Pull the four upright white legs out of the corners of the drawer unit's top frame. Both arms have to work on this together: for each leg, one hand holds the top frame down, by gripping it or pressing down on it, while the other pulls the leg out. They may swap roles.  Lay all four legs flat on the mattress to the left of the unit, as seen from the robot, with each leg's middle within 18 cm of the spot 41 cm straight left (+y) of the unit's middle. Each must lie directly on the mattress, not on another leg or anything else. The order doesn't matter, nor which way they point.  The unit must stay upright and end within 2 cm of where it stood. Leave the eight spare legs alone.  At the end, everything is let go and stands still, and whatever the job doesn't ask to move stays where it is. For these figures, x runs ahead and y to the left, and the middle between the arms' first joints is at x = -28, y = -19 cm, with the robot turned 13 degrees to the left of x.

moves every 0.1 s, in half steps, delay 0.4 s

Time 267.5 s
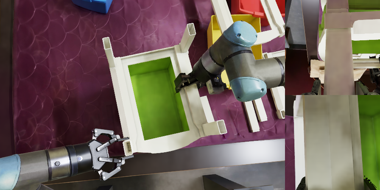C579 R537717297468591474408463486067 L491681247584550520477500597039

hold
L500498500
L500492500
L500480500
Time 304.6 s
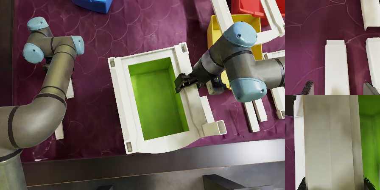C579 R537717297468591474408463486067 L404793328512588454402503479066

L634308536549544468500
L658270518561556462500
L642292512553548467500
L637288488555550469500
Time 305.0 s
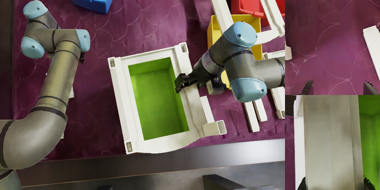C579 R537717297468591474408463486067 L430757342526594479405529511066

L641276461559556469500
L625298463554550471500
L608316448550544475500
L597334437548542478500
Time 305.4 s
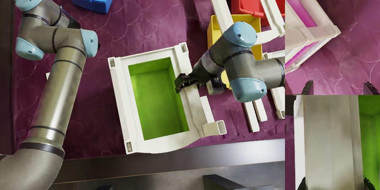C579 R537717297468591474408463486067 L451725344540592497418537544066

L609304416558550475500
L565378442537532485500
L528448473516514495500
L507488493
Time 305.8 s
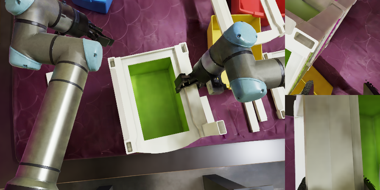C579 R537717297468591474408463486067 L475685335558580514446526580066

hold
hold
hold
L517500492
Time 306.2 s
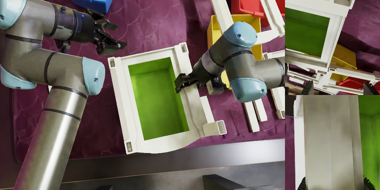C579 R537717297468591474408463486067 L483670327565574517459515590066

L556504471504504502500
L607508436508508501500
L652510398512512501500
L679510364514514499500
L684512335516516497500
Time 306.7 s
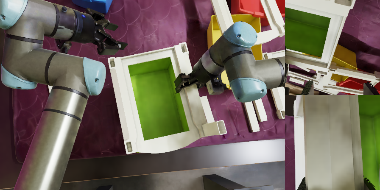C579 R537717297468591474408463486067 L486670326565574517459515590066

L672514314517516492500
L649512304515514489500
L620510309513512485500
L587508332509510485500
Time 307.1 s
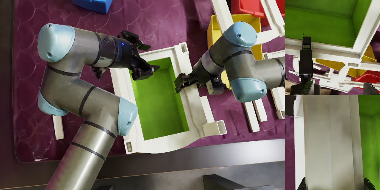C579 R537717297468591474408463486067 L516672304567572518467507594066

L556506366507510485500
L533504415503506490500
L513502463
L503502492
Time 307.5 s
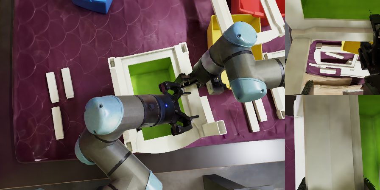C579 R537717297468591474408463486067 L539674270574565518475500597066

hold
hold
hold
L508508503
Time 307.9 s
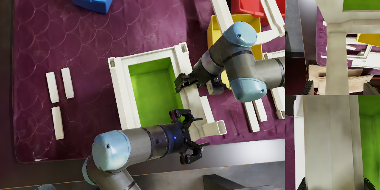C579 R537717297468591474408463486067 L543674259577561517478500598066

L518516504
L525524506
L527524506
L525524506
L522520504
L522518504
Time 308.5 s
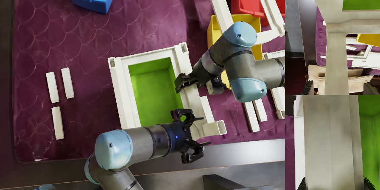C579 R537717297468591474408464486067 L546676260577561517478500598066

L525520506
L527520508
L527520506
L518512504
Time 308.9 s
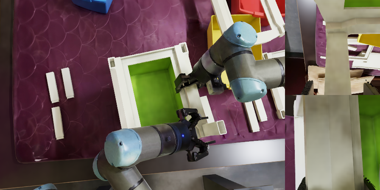C579 R537717297468591474408464486067 L550680261577561517478500598066

L512508503500500500460
L508504503500500500460
L506504501500500500460
L504502500500500500476
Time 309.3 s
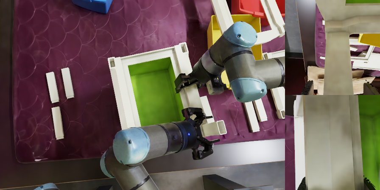C579 R537717297468591474408464486067 L554684261577561517478500598066

L502502500500500500485
L502502500500500500485
L502496500500500500485
L502490500
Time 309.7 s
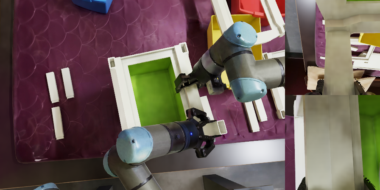C579 R537717297468591474408464486067 L555684262577561517478500598039

L502478500
L502466500
L502460500
L500476500
L496478498
L492476499
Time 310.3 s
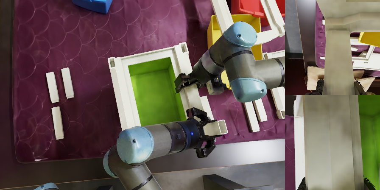C579 R537717297468591474408464486067 L555681262577561517478500598039

L490466499
L490466499
L492470499
L496482498
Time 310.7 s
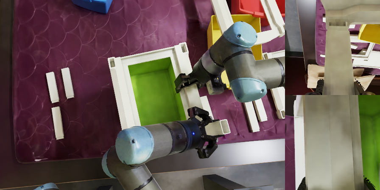C579 R537717297468591474408464486067 L554677262577561517478500598039

L498492500
hold
hold
hold
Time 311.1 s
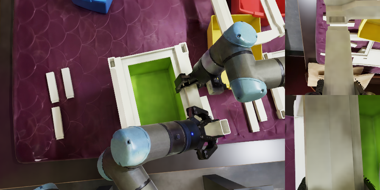C579 R537717297468591474408464486067 L553672261577561517478500598039

hold
L489500509500500502490
L457502536499496506490
L412504568495494512490
L362506595493490517490
L322502602490490519490
L292496595487488515490
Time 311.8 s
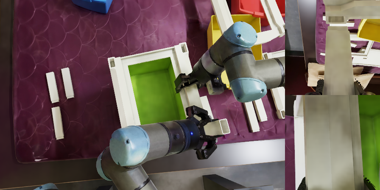C579 R537717297468591474408464486067 L550672263576562517478500598039

L278488578483486512490
L276482554482484506490
L292476533482484502490
L319472514486486497490
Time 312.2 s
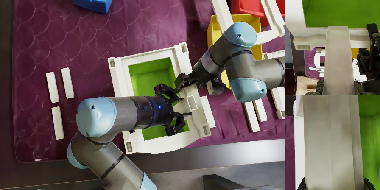C579 R537717297468591474408464486067 L521673280568571518471503596039

L360474502490490495490
L413482498494494497490
L462490497
L492496499
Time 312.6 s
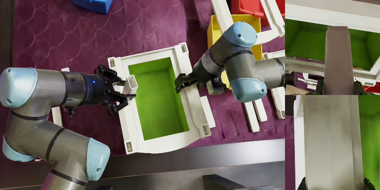C579 R537717297468591474408464486067 L483669288565575516462513592039

hold
hold
hold
hold
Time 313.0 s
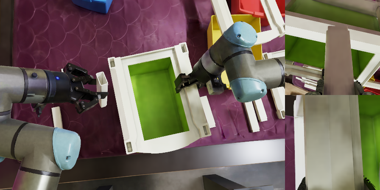C579 R537717297468591474408463486067 L472667287565574516460516590039

L497512508496496500490
L484544525486488505490
L466596549469476511490
L446648565453466518490
L426692571440456523490
L408728566430448530490
L390756552425442535490
